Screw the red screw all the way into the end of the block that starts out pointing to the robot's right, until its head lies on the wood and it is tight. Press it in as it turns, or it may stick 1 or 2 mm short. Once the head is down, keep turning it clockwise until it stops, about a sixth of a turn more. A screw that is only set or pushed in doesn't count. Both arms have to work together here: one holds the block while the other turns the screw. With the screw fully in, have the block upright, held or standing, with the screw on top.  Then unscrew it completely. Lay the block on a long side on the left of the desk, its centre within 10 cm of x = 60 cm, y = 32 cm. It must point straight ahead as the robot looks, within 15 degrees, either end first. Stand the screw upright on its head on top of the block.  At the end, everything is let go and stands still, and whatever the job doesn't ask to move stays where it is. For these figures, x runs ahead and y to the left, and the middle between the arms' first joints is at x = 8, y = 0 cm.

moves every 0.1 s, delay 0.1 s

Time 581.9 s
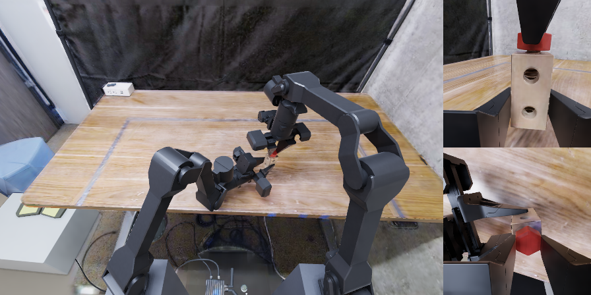C546 R540625362494600505597505523018 L541636364588497548548504412026

R501503499497537502490
R500503499496537502490
R500503499496537503490
R500502499497537503490
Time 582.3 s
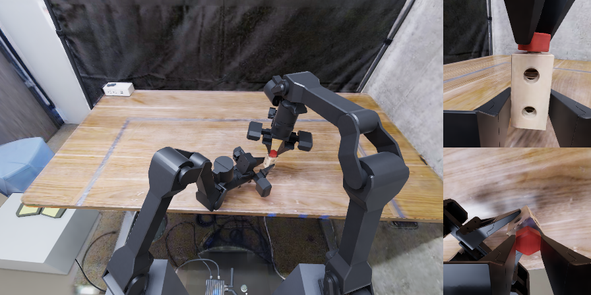C546 R540625362494600505596507472018 L541636364588497548548503412026

R500503499497537502490
R500503499497537502490
R500502499497537502490
R500502498496538502490
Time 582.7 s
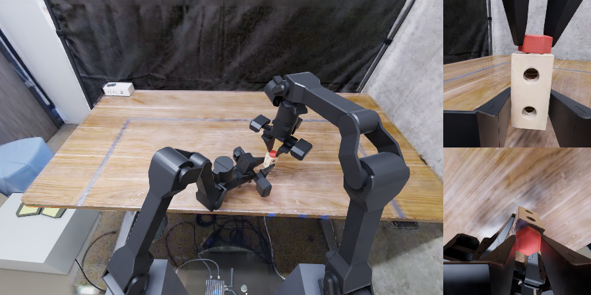C546 R540625362494600505568508427018 L541636364588497547548503412026

R500502498496537502490
R500503499497537502490
R500504499497537502490
R499504499497537503490
